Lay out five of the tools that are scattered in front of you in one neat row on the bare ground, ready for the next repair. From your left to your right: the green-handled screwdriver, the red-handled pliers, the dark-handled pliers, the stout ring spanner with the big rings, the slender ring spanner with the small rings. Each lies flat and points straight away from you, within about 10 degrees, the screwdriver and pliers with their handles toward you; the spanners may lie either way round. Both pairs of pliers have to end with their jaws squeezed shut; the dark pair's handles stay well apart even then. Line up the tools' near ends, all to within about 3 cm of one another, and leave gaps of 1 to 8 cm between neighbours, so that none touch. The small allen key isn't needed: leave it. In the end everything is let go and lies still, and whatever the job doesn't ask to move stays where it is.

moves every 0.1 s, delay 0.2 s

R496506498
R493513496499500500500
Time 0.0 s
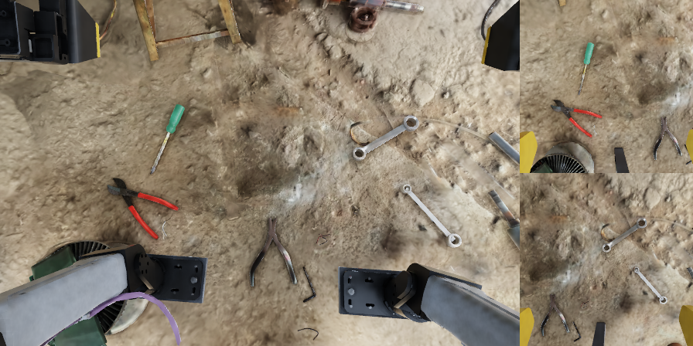C574 R572564302501589546600502494093 L435564309504589545600499493093

R487523492498499500500
R482525490499500499500
R476531487500500499500
R474537486500501498500
R471547485499502499500
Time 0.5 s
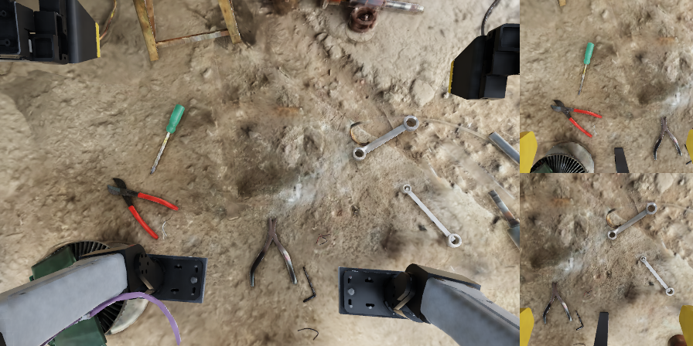C574 R565576297498592538600503498093 L435564309504589545600499493093

R470552485499503499500
R469555486499504499500
R468555487500505498500
R468555489500506499500
R468556490501506499500
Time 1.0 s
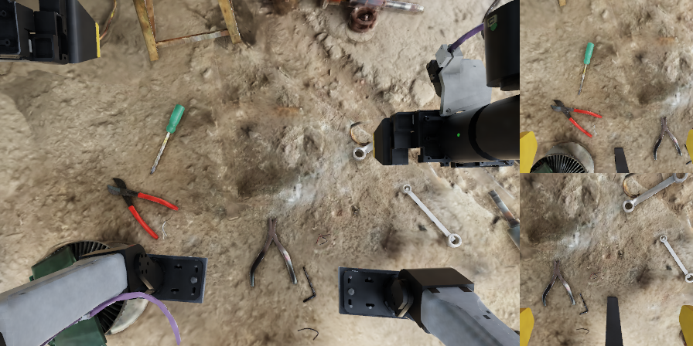C574 R550602286498596526600502503093 L435564309504589545600499493093

R468556491501507500500
R467557491501507500500
R465559492500507500500
R464561492499507501500
R462561492499507501500
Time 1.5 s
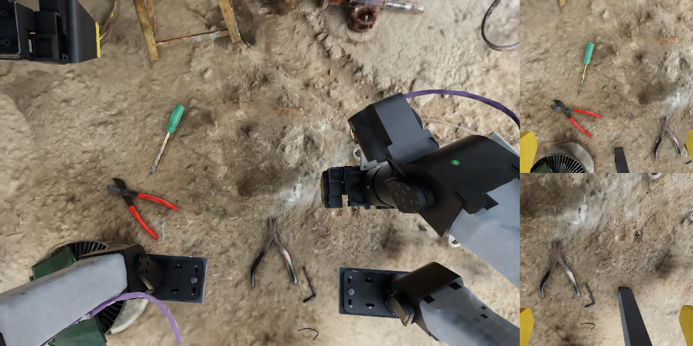C574 R537628276500599517600499506093 L435564309504589545600499493093

R461561493500507502500
R458561493501506503500
R457562492501506504500
R454562492500506505500
R453563490499505506500
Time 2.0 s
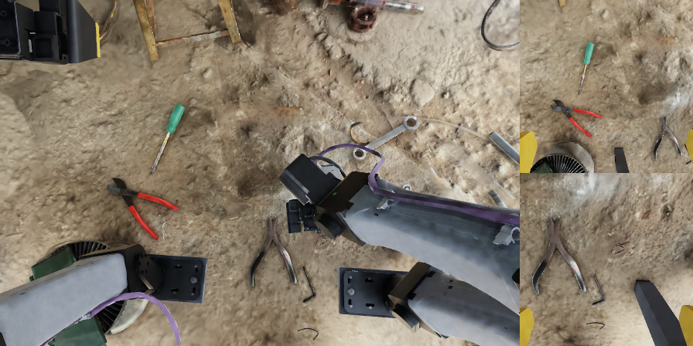C574 R524656267505600507600495506093 L435564309504589545600499493093

R452558491498505507500
R448553493498505508500
R452545494498505508500
R461539492497504506500
R474530491497504504500
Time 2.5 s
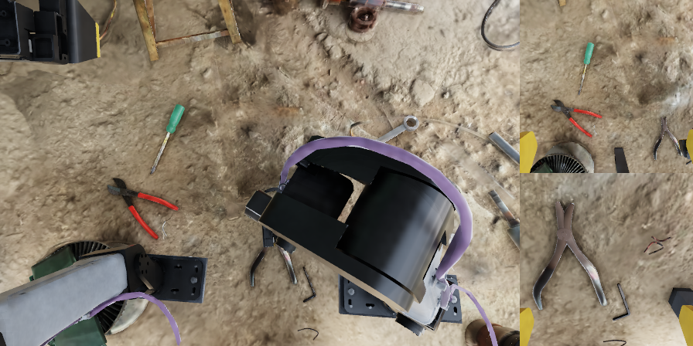C574 R510680261504600503600496506093 L435564309504589545600499493093

R482524490496503502500
R491515492497502500500
R496508493497502499500
R500504494498502499500
R502503494498502498500
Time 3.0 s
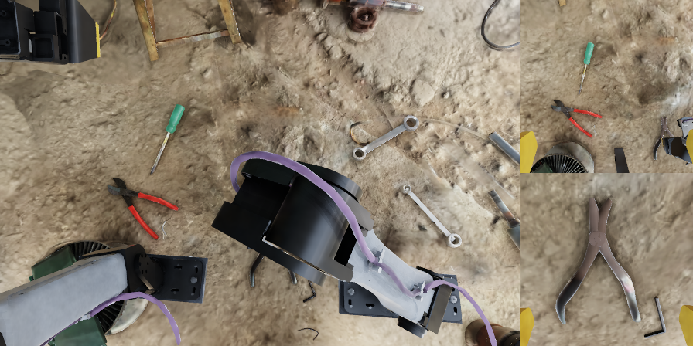C574 R502689260500600501600500504093 L435564309504589545600499493093

R502503494498501498500
R503503494498501498500
R504503495498500498500
R504502496
R503501497
